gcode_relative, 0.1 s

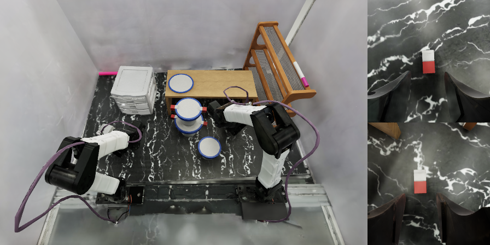R 329 -247 34, 36 -69 -63, -88 -47 2, 45. L 224 356 37, 29 78 -56, 93 -36 -1, 46. Camera -122 11 846, 51 2 -86, 0 -100 -2

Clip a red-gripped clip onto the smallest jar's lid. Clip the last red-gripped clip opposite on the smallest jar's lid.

T1 G91 G1 X0.8 Y-1.5 Z-2.3 A0.0 B-0.1 C0.4 S46.3
T2 G91 G1 X1.3 Y0.9 Z-2.2 A0.1 B-0.1 C-0.1 S46.1
